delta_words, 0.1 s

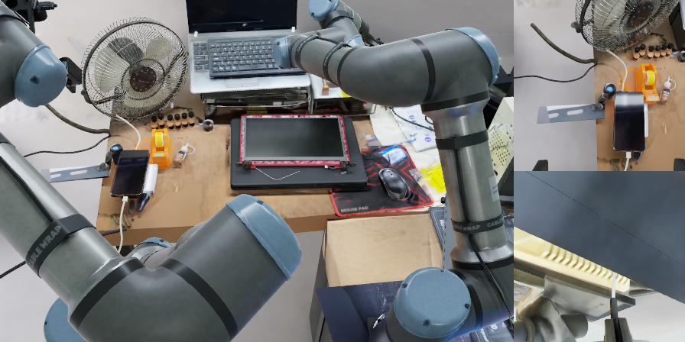R 350 892 1264, 61 69 40, -62 9 78, 7. L -389 619 743, -1 89 46, 100 -1 6, 88. Camera 1032, 0 75 66, 100 0 0

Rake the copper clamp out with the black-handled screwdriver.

R right 1 up 3 near 24 tipaway 0 close 6
